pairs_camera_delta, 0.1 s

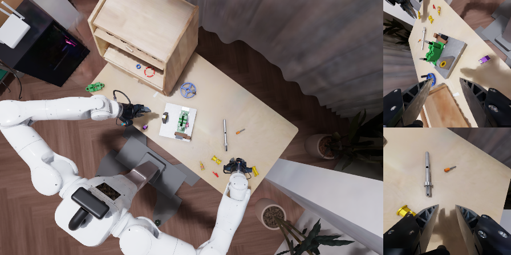R 259 187 1186, 14 -42 90, 99 6 -13, 37. L -250 -80 1122, 63 4 78, -74 31 59, 57. Camera 1280, 0 -5 -100

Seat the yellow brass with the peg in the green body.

R: position x=+22 y=+22 z=+2 rotation rx=+0.5 ry=+0.0 rz=+9.5 grip=-1 | L: position x=+0 y=+0 z=+0 grip=+1
